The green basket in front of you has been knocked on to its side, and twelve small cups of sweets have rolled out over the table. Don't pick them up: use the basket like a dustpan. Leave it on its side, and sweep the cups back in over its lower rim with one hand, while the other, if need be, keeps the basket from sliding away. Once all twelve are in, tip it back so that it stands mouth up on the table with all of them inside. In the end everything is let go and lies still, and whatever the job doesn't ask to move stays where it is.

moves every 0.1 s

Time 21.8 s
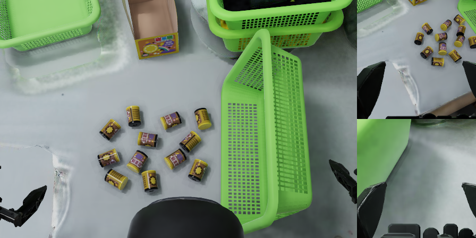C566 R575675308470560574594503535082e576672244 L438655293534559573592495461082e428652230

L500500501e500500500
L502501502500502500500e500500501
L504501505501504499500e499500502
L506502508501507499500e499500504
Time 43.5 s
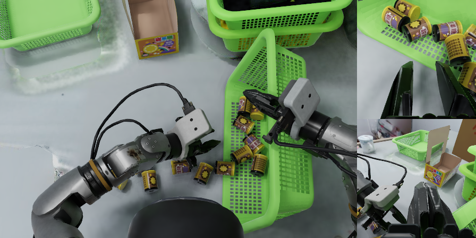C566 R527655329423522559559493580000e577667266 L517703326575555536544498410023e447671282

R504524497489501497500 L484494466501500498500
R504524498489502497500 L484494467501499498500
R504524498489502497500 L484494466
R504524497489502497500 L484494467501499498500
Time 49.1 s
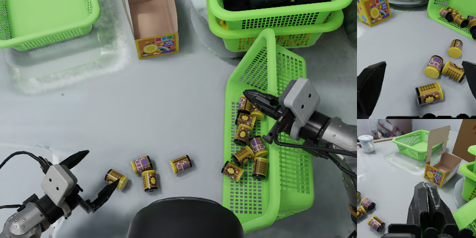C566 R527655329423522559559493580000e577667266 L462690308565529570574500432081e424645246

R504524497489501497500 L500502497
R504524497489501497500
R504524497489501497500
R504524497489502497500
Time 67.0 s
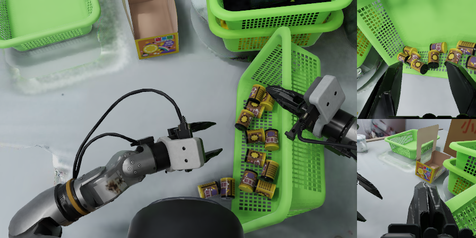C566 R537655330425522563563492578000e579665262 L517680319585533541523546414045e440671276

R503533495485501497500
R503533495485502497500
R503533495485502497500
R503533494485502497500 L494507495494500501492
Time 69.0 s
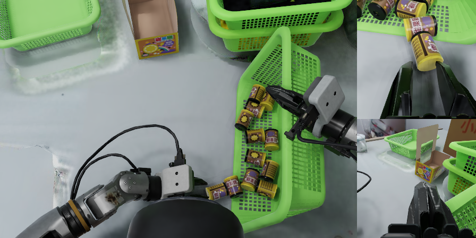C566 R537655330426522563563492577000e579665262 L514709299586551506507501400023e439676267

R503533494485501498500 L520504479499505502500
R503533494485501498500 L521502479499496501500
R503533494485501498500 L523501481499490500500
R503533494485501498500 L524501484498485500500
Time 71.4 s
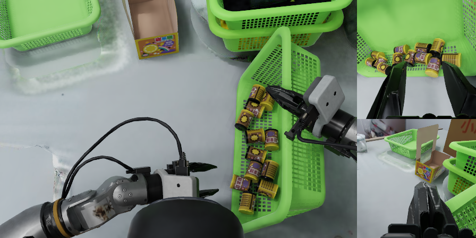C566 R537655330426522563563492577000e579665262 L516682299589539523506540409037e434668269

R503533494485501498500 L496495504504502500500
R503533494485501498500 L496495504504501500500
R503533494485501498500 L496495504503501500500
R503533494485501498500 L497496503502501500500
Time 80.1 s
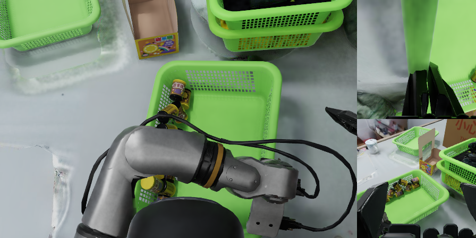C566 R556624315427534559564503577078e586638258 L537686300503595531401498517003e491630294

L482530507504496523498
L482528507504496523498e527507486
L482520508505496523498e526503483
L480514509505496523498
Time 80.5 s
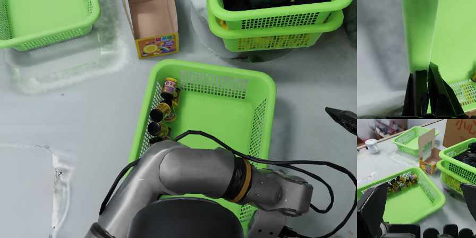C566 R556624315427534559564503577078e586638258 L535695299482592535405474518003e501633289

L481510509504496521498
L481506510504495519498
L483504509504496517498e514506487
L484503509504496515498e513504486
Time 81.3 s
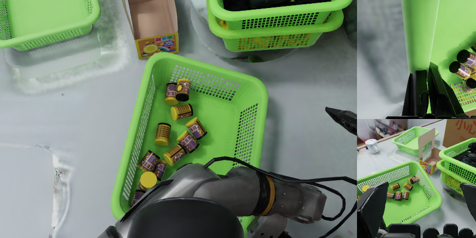C566 R556624315427534559564503577078e586638258 L531699300461584537413453516003e508636282

L491496508501497495498e494479502
L492496506501497490498e491474503
L490497506500496489498
L489501504498496488498
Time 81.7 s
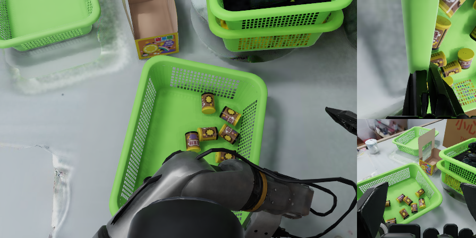C566 R556624315427534559564503577078e586638258 L531698300474590536407467516003e505629284

L492501504499497490498
L492501505500497493498
L493501506501498496498
L494501508502498498498
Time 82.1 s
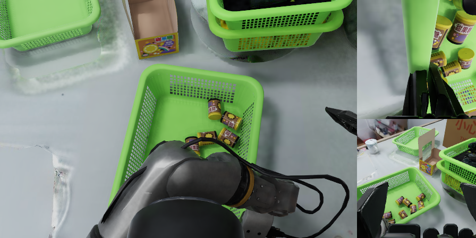C566 R556624315427534559564503577078e586638258 L530698300482593533404476517003e502626286

L496501508502498499520
L497501508502497499520
L494501507502497501514
L493501507501497502500
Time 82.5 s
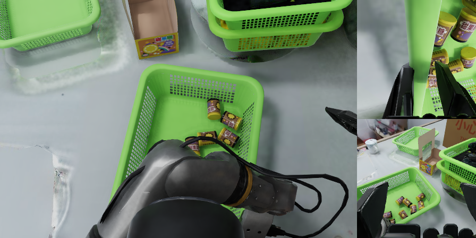C566 R556624315427534559564503577078e586638258 L531698301485593534404478516021e501625286

L494501505501498502500
L496501503
L498500502
L500492498500499500508
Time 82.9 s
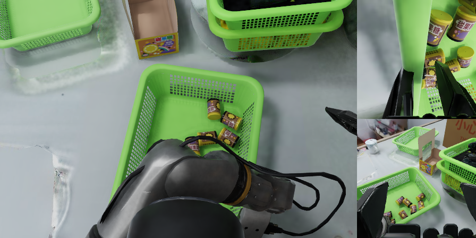C566 R556624315427534559564503577078e586638258 L529698302483592535404477514023e501625286

L502484494500499500508
L503474490499500498516
L502470487498500497512
L494470491497500492516
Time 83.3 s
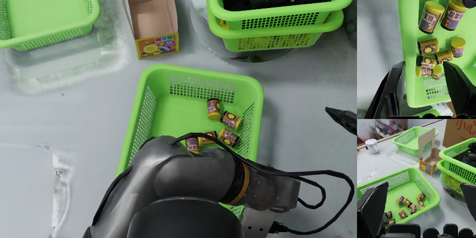C566 R556624315427534559564503577078e586638258 L530688301486592536403480513041e497619285

L488473494497501488511
L482475497496501485514
L481477497496503484509
L480478498497503483514
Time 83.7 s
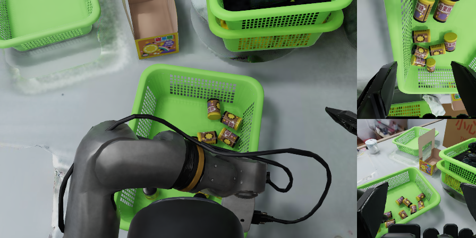C566 R556624315427534559564503577078e586638258 L523678302503595532401500511059e482610286

L481478499497504483510
L481478499497504484514
L481477500498504484509
L482478499498504485512
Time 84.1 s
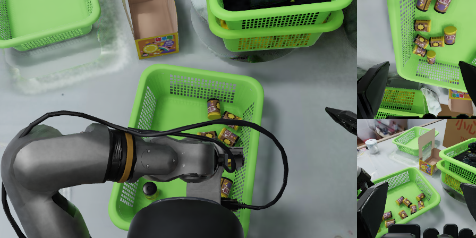C566 R556624315427534559564503577078e586638258 L515668304524592530403522510075e462608285

L484480499498504486509
L492489497499504492505
L498497496499504497500
L502501495500503501500e500504503
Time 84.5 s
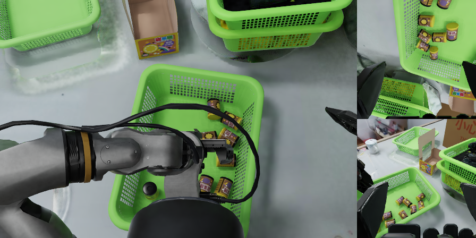C566 R556624315427534559564503577078e586638258 L511664304534590528406532511081e452609282

L502500497
L503499498
L503498498
L502499499
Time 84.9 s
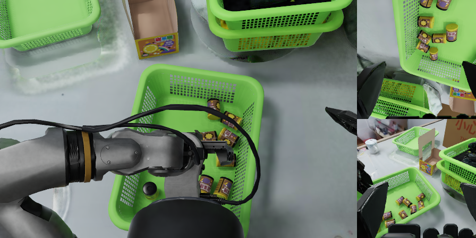C566 R556624315427534559564503577078e586638258 L512664304534590528406531512081e452610282

L502499499
hold
hold
hold
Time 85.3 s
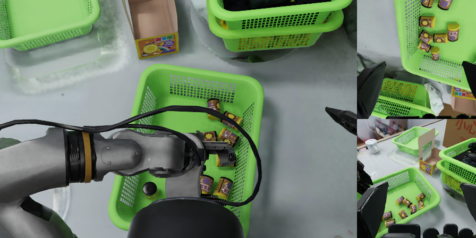C566 R556624315427534559564503577078e586638258 L512664304534590528406532513081e452610282

hold
hold
hold
hold
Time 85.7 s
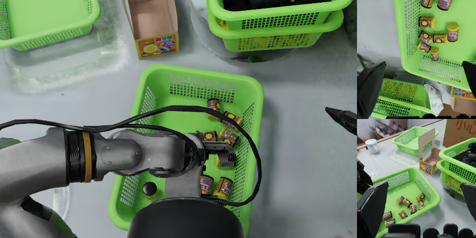C566 R556624315427534559564503577078e586638258 L512664304534590528406531513081e453610282

hold
hold
hold
hold
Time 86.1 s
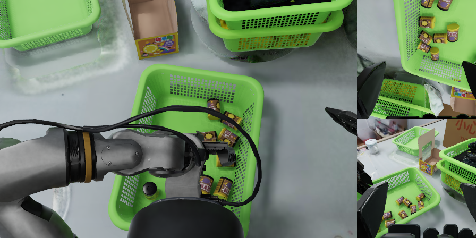C566 R556624315427534559564503577078e586638258 L512664304534590528406531513081e453610282

hold
hold
hold
hold
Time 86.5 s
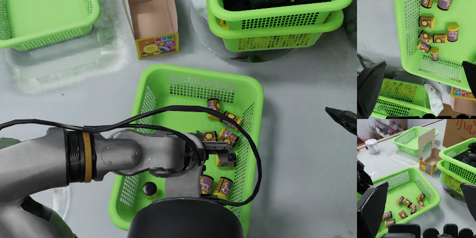C566 R556624315427534559564503577078e586638258 L512664304534590528406531513081e453610282

done
